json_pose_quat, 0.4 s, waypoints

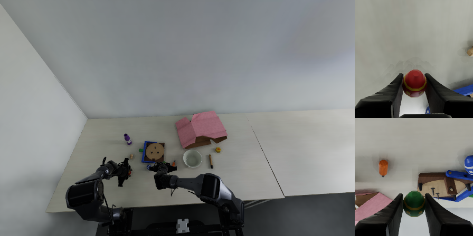R 277 68 84, 65 -2 -76, 3 100 0, 30. L 248 299 35, 23 -19 -96, 96 -13 25, 29. Camera -76 10 987, 64 -4 -77, -4 -100 2
{"right": {"position": [0.277, 0.068, 0.084], "rotation": [0.344, 0.017, 0.939, -0.004], "gripper": 0.030}, "left": {"position": [0.248, 0.299, 0.035], "rotation": [0.148, 0.752, 0.642, 0.024], "gripper": 0.029}}

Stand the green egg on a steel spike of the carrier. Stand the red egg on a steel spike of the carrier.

{"right": {"position": [0.278, 0.068, 0.085], "rotation": [0.345, 0.018, 0.938, -0.003], "gripper": 0.025}, "left": {"position": [0.291, 0.311, 0.056], "rotation": [0.123, 0.840, 0.500, 0.168], "gripper": 0.023}}
